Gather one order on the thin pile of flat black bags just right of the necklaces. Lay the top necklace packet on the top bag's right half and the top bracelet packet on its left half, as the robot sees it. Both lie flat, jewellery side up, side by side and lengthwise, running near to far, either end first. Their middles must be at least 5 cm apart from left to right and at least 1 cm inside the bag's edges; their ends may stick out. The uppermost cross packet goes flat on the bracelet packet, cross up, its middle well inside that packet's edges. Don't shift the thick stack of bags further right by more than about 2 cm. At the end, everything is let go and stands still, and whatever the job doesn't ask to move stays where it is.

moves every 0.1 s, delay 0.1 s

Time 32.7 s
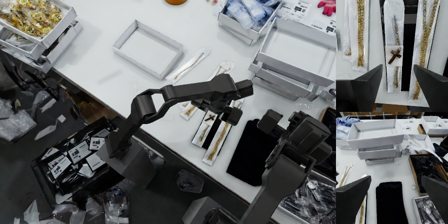C569 R590681305547562563580501439086 L540732333501600506587502450054

L499467495510499494500
L499494500
hold
hold
hold
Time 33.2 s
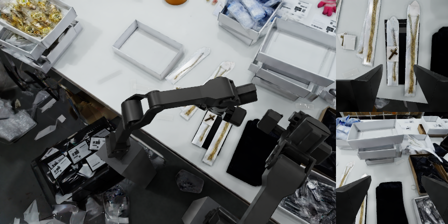C569 R590681305547562563580501439086 L540719331508598520587502451054

hold
hold
hold
hold
hold
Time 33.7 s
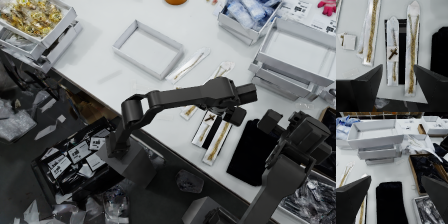C569 R590681305547562563580501439086 L539719331508598520587502451054

hold
hold
hold
hold
hold
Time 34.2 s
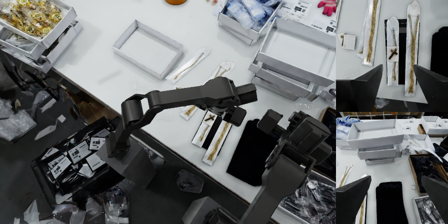C569 R590681305547562563580501439086 L539719331508598520587503451054

done
